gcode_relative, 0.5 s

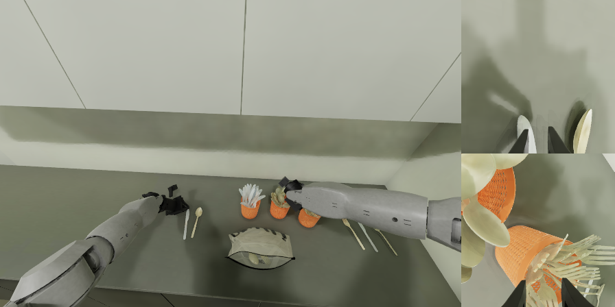R 639 -256 171, 40 -39 -83, 42 -73 55, 25. L 692 284 24, 33 -55 -77, 0 -82 58, 14. Base. Camera 155 59 884, 74 0 -67, 0 -100 0

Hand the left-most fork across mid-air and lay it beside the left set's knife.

T1 G91 G1 X1.8 Y-6.1 Z-16.8 A0.0 B-1.5 C-3.8 S26.0
T2 G91 G1 X0.0 Y0.0 Z0.0 A0.0 B0.0 C0.0 S14.3
